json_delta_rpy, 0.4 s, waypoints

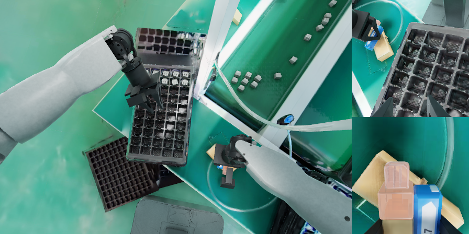R 459 -98 63, -12 0 -99, -2 100 0, 42. L 562 164 245, -54 -52 -66, -42 85 -32, 30. Camera 404 68 918, 20 5 -98, 19 -98 -1

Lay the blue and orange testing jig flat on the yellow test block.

{"right": {"position": {"x": 7.5, "y": 0.8, "z": -15.8}, "rotation": {"roll": -0.2, "pitch": -0.4, "yaw": 0.5}, "grip": 0.35}, "left": {"position": {"x": 0.0, "y": 0.1, "z": -0.1}, "rotation": {"roll": 0.2, "pitch": -0.2, "yaw": 0.2}, "grip": 0.35}}
